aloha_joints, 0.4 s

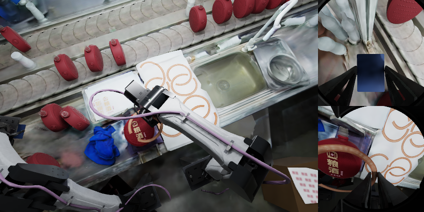R joints 27 95 79 -69 8 5, 291 -54 172, 14 -9 -99, 37 -92 14, 13. L joints 35 140 125 -41 -13 -26, 478 555 130, 32 49 -81, 89 -45 8, 61. Camera 151 -3 764, 27 -11 -96, -39 -92 0
[0.603, 2.439, 2.186, -0.723, -0.222, -0.450, 0.68, 0.480, 1.660, 1.375, -1.201, 0.143, 0.080, 0.15]

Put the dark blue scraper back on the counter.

[0.607, 2.611, 2.362, -0.837, -0.203, -0.459, 0.65, 0.550, 1.669, 1.380, -1.194, 0.167, 0.165, 0.11]
